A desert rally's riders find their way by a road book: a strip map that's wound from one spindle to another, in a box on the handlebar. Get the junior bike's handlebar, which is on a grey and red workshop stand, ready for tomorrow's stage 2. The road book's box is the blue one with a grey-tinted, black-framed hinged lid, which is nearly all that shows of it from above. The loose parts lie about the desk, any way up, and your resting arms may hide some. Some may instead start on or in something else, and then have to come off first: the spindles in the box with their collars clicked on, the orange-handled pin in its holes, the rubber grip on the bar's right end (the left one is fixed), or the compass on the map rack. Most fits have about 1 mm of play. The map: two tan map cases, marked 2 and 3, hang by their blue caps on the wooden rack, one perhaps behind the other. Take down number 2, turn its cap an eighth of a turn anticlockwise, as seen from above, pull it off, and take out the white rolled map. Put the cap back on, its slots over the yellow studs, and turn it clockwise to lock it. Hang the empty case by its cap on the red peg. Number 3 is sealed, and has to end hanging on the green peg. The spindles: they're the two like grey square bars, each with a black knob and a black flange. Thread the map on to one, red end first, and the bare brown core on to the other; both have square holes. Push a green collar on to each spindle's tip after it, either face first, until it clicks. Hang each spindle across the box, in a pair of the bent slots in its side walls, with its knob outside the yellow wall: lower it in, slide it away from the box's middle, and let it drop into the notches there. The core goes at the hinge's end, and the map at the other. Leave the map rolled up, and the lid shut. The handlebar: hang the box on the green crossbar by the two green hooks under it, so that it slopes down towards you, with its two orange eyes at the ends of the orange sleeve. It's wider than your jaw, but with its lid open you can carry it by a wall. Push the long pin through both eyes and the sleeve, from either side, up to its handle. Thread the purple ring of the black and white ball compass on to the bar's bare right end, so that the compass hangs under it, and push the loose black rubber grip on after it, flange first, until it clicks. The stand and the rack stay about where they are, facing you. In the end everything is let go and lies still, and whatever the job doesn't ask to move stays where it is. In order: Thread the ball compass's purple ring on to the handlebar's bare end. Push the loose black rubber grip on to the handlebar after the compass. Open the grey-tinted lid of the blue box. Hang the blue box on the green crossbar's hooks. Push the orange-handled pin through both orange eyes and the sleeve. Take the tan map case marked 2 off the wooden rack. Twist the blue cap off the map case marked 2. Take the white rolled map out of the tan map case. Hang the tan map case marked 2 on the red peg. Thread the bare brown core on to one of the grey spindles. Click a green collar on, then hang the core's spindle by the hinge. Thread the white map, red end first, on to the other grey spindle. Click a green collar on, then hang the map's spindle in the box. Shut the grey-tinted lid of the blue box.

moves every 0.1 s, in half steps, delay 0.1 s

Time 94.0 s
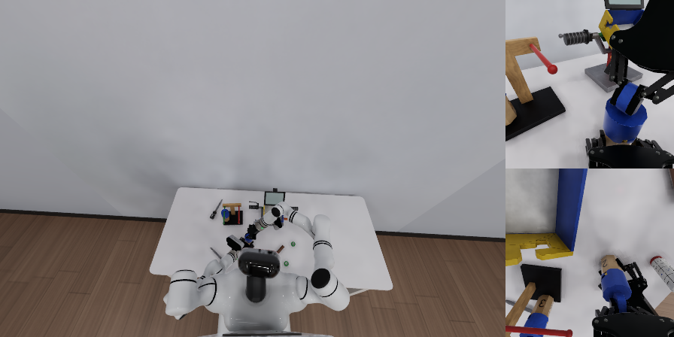C551 R488798357450587494515501401012e571712332 L492819358546561565582499443042e424744267

R502498502502534502490
R502498504502534502490
R502498504502534500490
R502498504502534500490
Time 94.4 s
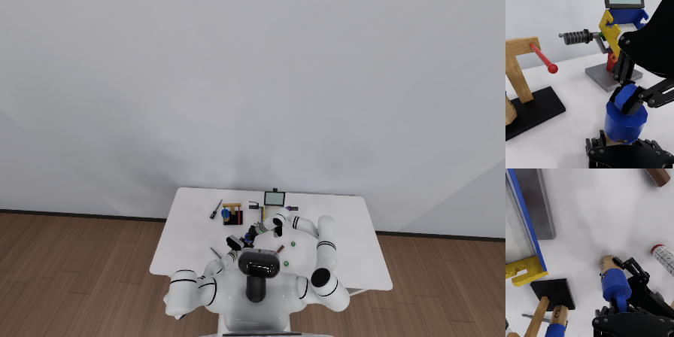C551 R488798357450586505491501400012e576712330 L492819358545561565582499443042e424744267

R502498502504532500490
R502498500502532500490
R500500500502532500490
R502500500502534500490
